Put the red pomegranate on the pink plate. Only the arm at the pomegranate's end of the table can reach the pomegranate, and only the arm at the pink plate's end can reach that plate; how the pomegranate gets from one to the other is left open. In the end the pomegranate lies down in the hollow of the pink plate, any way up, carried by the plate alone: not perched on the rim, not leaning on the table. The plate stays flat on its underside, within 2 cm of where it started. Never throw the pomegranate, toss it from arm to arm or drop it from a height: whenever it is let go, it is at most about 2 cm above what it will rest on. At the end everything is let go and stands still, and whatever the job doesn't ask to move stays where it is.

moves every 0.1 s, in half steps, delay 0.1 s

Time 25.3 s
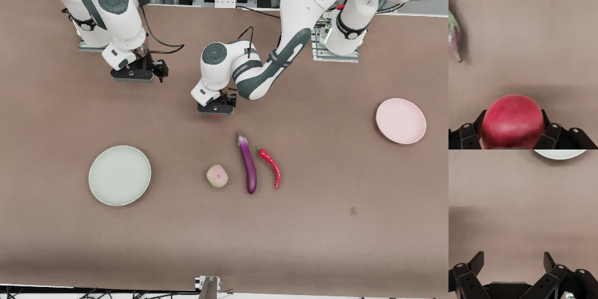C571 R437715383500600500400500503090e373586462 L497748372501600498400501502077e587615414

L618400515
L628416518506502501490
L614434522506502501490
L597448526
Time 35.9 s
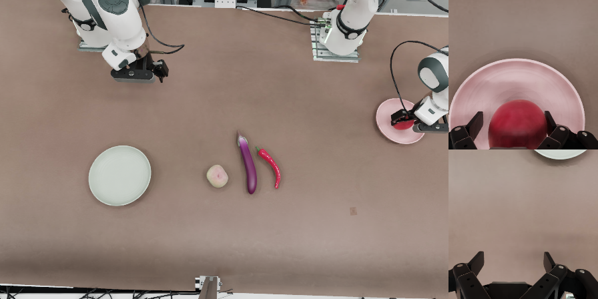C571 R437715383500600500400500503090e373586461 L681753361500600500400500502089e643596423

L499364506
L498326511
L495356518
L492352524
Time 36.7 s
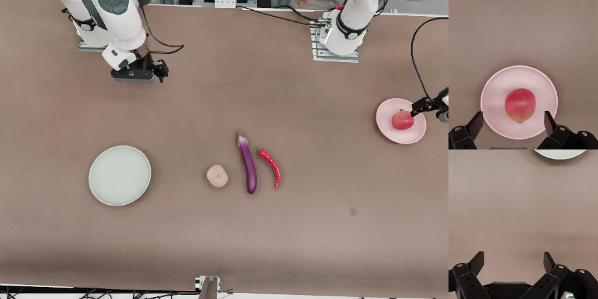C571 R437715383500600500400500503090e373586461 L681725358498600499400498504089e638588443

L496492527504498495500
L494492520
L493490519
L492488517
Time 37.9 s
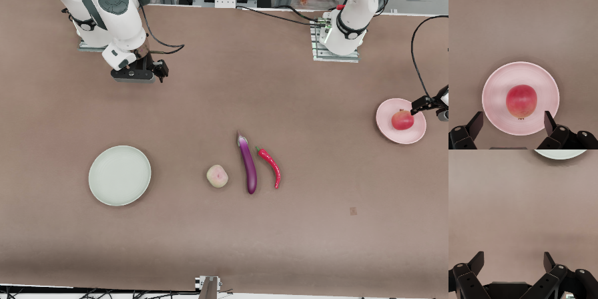C571 R437715383500600500400500503090e373586461 L682725360500600501400500503089e638588444

L495492508
L498496504
hold
hold
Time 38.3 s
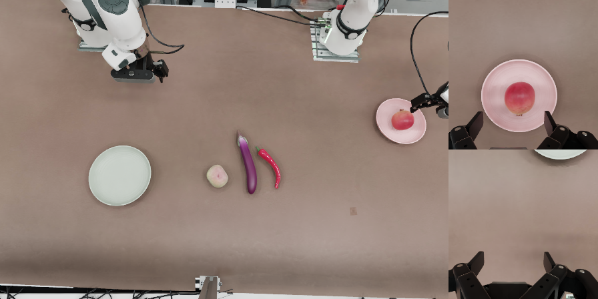C571 R437715383500600500400500503090e373586461 L681723361500600500400500503089e637587447

hold
hold
hold
hold
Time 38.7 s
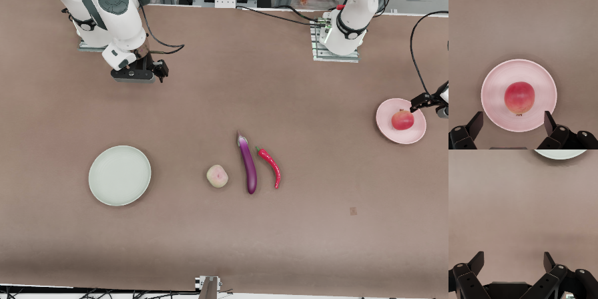C571 R437715383500600500400500503090e373586461 L681723361500600500400500503089e637587447

hold
hold
hold
hold
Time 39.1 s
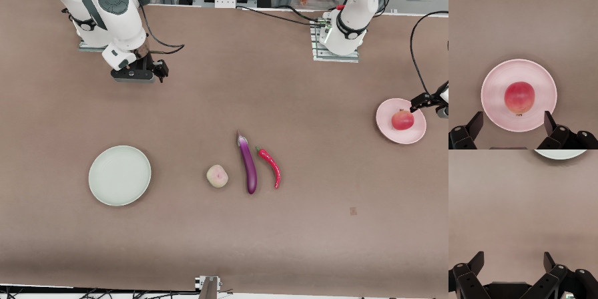C571 R437715383500600500400500503090e373586461 L681723361500600500400500503089e637587447

hold
hold
hold
hold
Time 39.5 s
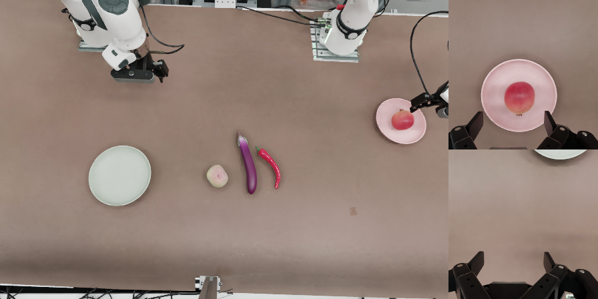C571 R437715383500600500400500503090e373586461 L681723361500600500400500503089e637587447

done
